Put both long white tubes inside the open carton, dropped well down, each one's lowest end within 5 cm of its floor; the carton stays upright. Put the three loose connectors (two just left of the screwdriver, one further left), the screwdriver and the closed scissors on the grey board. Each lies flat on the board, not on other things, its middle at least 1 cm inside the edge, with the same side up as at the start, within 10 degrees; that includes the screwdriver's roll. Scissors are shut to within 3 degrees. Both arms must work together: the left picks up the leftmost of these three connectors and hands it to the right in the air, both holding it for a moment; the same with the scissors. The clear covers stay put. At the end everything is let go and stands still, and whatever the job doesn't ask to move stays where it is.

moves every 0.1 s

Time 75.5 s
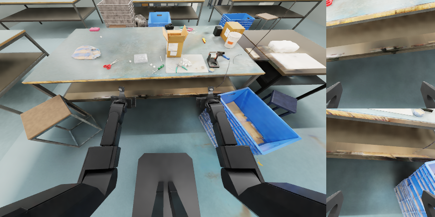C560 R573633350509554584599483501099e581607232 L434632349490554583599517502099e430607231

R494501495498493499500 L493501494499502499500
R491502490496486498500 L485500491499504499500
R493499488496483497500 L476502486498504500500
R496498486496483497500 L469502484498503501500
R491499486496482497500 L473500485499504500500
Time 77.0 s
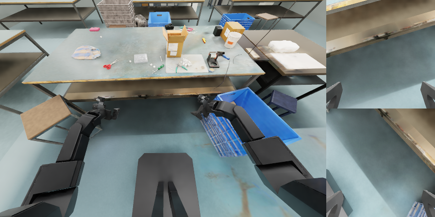C560 R553636331450573548558487580099e607593239 L413635331513561578597509476099e405596216

R494504492495484497500 L474506484497503500500
R493504492496484497500 L473507484496504500500
R492504491496483497500 L473507484496504500500
R493504492497483496494 L472506485497503501500
R494504493499484495494 L473506484497503500500
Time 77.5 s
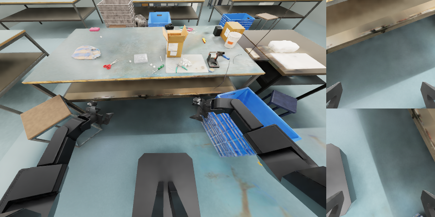C560 R547638325441577524529492595097e610588249 L404637324521563575594507468099e397590213

R494505492500484494490 L475507484496504500500
R493505491500483494494 L472507484497503501500
R492504492501483494490 L472506484497503500500
R492504493501483494494 L474508483496503500500
R490505491500483494491 L473507484496503500500
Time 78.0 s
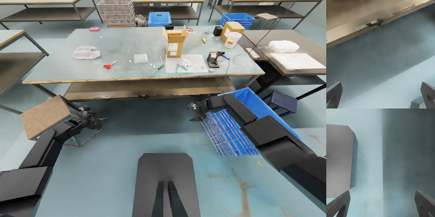C560 R542640318445584504493491599080e609584259 L394640316529566570591504459099e389582212

R489504492500483494494 L474508484496504501500
R486504492501483495490 L474509483496504501500
R483504491501482496494e496485529 L475510482496504501500
R484504490500482495491e496481531 L475511482496504501500
R490504491501481493494 L475509483495504501500
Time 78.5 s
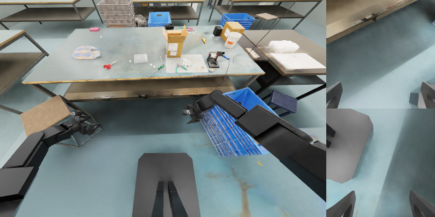C560 R536643312454588488462493592066e607579271 L386643309536567565587501451099e383575214

R490503491501482494490 L474509484495504501500
R487503490501483495494 L475507486497504502500
R485501494501488498500e492486523 L480503494
R486499495501488499494e492483524 L488499500
R492499495501487497494 L495497504
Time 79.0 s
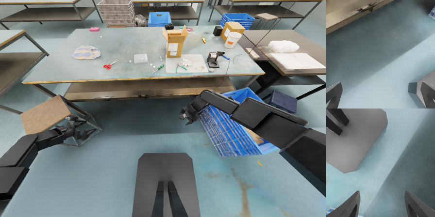C560 R533645308465591478442497581054e603572282 L379647303538570560585499447099e380571215

R492501495502488496500 L496497504
R490499496501492499500 L496497504
R488497496501493500494e492488516 L496498502
R492498498502492499494e493484518 L497498501
R494499497501490498500 L499499501
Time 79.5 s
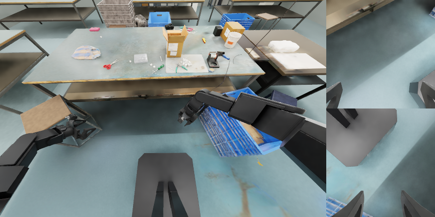C560 R531646306472592474431500573046e599568288 L379646304538570560585500447099e379571216

R492500496501491498500
R488500495501492499500
R491498499501495500500
R495497501501497501500e497493507
R496497502e499493505
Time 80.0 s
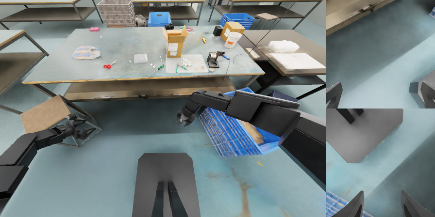C560 R529647304476593472426501567046e596566291 L379646304538570560585500447099e379570216

R498497501
R497497500
R497497500
R497497500
R498498501
R499498501
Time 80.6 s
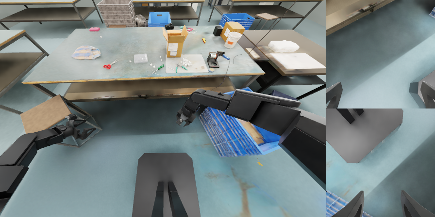C560 R528646304476593472425501566046e596565292 L379646304538570560585500447099e379570216

hold
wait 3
B505501499
B510502499
B514503499
B518504500
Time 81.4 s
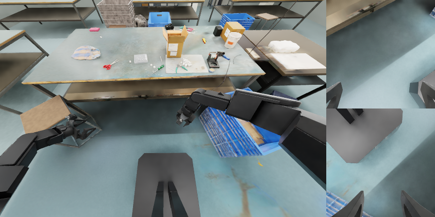C560 R528646304476593472425500566046e596565292 L379646304538570560585500447099e379570216

B520505500
B520505500
B520506500
B520506500
B520506500
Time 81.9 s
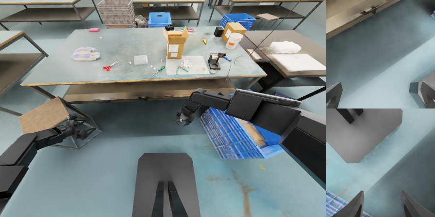C560 R531646304476593472425500566046e599565292 L381646303537570560585500447099e382571215

B520506500
B520506500
B520505500
B520505500
B520505500
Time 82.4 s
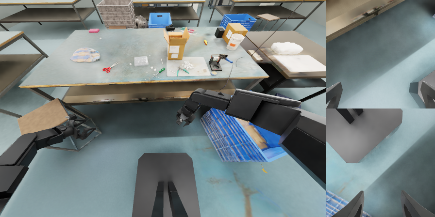C560 R524646304476593472425500566046e592565292 L375646302537570561585500448099e376570214

B520506500
B520506500
B519506500
B519506500
B519505500
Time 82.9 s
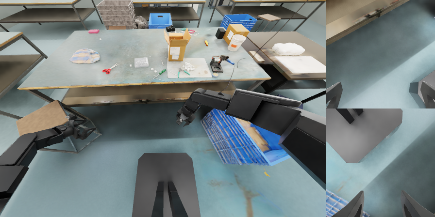C560 R528645305476593472425500566046e596564293 L378644303537570561585500448099e380569216

B520505500
B520505500
B520506500
B520506500
B520506500
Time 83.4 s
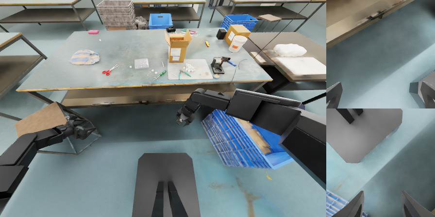C560 R534643307476593472425500566046e601562295 L384643307537570560585500447099e385567219

B520506500
B520506500
B520506500
B520505500
B520505500
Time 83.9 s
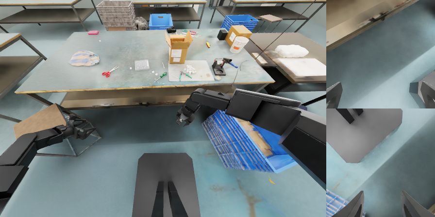C560 R534649304476593472425500566046e601568292 L384648304537570560585500447099e385573216

B519505500
B519506500
B519506500
B520506500
B520506500
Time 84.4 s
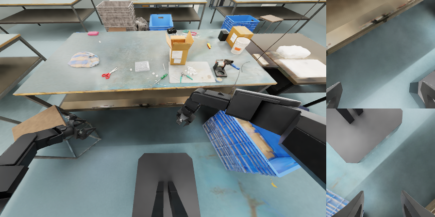C559 R527646306476593472425500566046e594565293 L377645305537570560585500447099e378570217

B520505500
B520505500
B520505500
B520506500
B520506500
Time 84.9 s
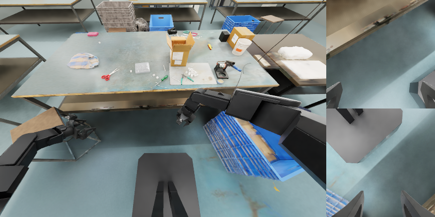C560 R529643304476593472424500565046e597562292 L379643301537570561586500448099e382568213

B520506500
B520506500
B520506500
B520505500
B520505500
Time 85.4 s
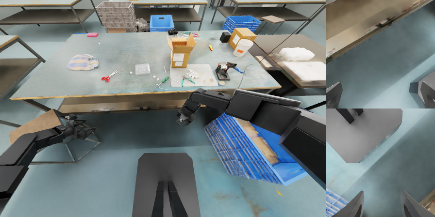C559 R528646305476593472425500566046e595565293 L378646304537570561585500447099e379570216

B519505500
B519506500
B519506500
B520506500
B520506500
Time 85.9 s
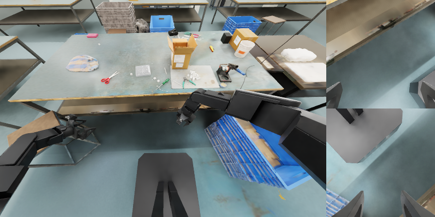C560 R533645305476593472425500566046e600564293 L383645304537570561585500448099e384570216

B520506500
B520506500
B520505500
B520505500
B520505500
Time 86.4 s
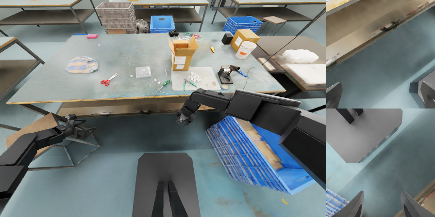C561 R529648302476593472424500566046e597567290 L379648300537570561585500448099e381572212

B520505500
B520506500
B520506500
B520506500
B520506500
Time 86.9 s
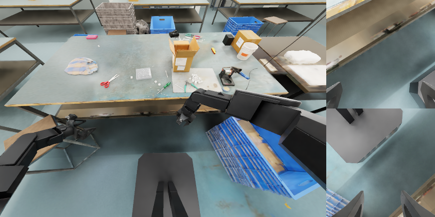C559 R533646308476593472425500566046e600565296 L383646307537570561585500447099e384571219

B520506500
B519506500
B519505500
B519505500
B520505500
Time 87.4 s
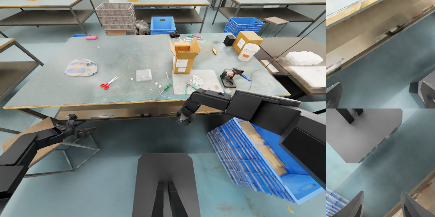C561 R527642306476593472424500565046e595561294 L377642304537570561585500448099e379567216

B520506500
B520506500
B520506500
B520506500
B520505500
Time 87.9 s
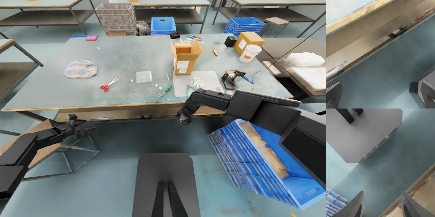C560 R528645305476593472425500566046e596564292 L378645305538570560585500447099e379569217

B520505500
B520505500
B520506500
B520506500
B520506500
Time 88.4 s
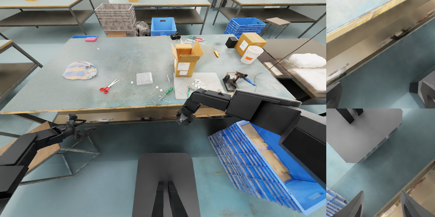C560 R530646306476593472424500565046e598565294 L381646304537570561585500448099e382570216

B520506500
B519506500
B519506500
B519505500
B520505500
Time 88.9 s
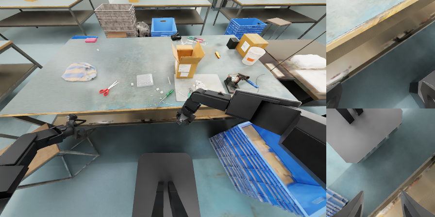C560 R529643305476593472425500566046e597562293 L380643304537570561585500447099e381568216

B520505500
B520506500
B520506500
B520506500
B520506500
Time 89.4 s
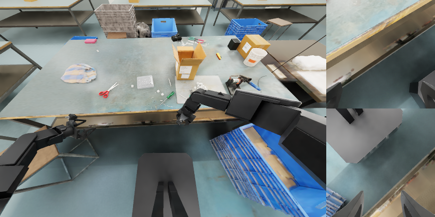C560 R528646304476593472425500567046e595565291 L378646304538570560584500446099e378570217

B520505500
B520505500
B520505500
B520506500
B520506500
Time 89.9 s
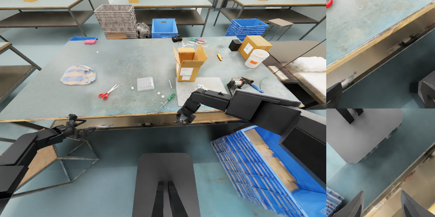C560 R529646306476593472425500566046e597565294 L379646305537570560585500447099e381571217

B520506500
B519506500
B519506500
B519506500
B520505500
